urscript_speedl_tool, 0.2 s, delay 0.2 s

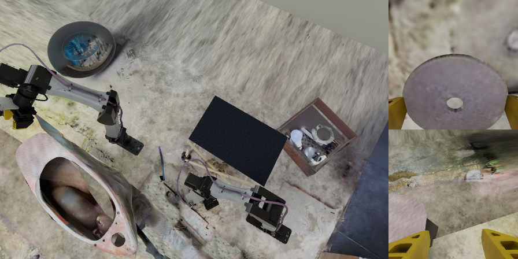R -639 832 344, -62 56 -54, -69 -7 72, 46. L 52 1247 144, -4 100 -2, -46 0 89, 87. Camera 1259, 0 93 35, 100 0 0

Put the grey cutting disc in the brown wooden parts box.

speedl(in_tool([0.012, -0.204, -0.038, 0.30, -0.10, -0.34]), a=5) # right
rq_move(130) # right
speedl(in_tool([-0.030, -0.055, -0.135, -0.81, -0.52, -0.97]), a=5) # left
rq_move(50) # left
